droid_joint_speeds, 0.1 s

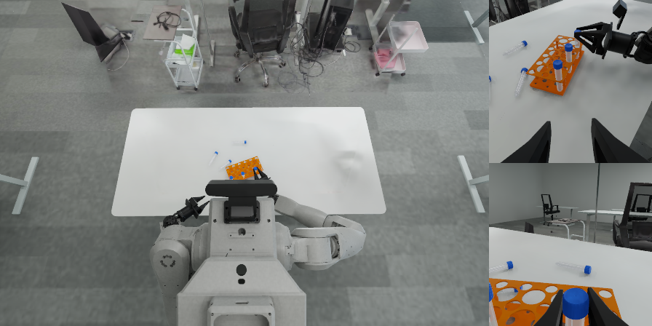R joints -5 -47 66 102 -20 34 -36, 422 -78 101, 89 44 13, 44 -90 2, 20. L joints -53 -1 22 -135 -3 3 66, 225 198 189, 60 -71 -37, -77 -64 0, 34. Camera 24 -8 1321, 34 0 -94, -1 -100 0

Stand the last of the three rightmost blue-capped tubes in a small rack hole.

[0.00, -0.01, 0.00, -0.01, -0.01, 0.02, 0.01, 0.52, 0.00, 0.00, 0.00, 0.00, 0.00, 0.00, 0.00, 0.60]
